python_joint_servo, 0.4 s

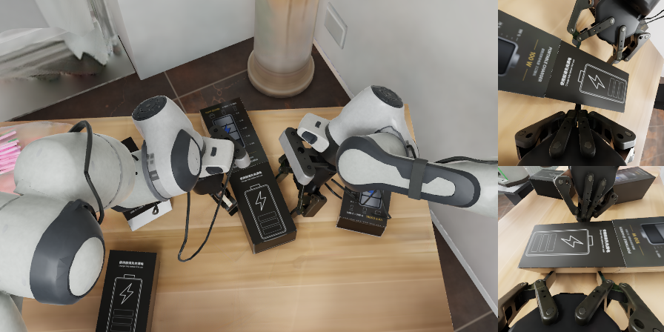R joints 126 -74 -114 -112 -44 130 -77, 529 -93 17, -22 54 -82, 95 32 -4, 88. L joints -5 30 -18 -120 -28 143 56, 500 19 34, -18 -40 -90, -76 -52 39, 0. Camera -31 -9 1274, 46 -1 -89, -2 -100 0
right.servo_j([2.207, -1.299, -1.992, -1.956, -0.763, 2.269, -1.348])
right.gripper.move(0.088)
left.servo_j([-0.081, 0.522, -0.318, -2.096, -0.484, 2.497, 0.976])
left.gripper.move(0.000)

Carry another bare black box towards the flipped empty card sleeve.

right.servo_j([2.257, -1.332, -1.984, -1.924, -0.746, 2.266, -1.350])
left.servo_j([-0.102, 0.554, -0.321, -2.040, -0.495, 2.505, 0.942])
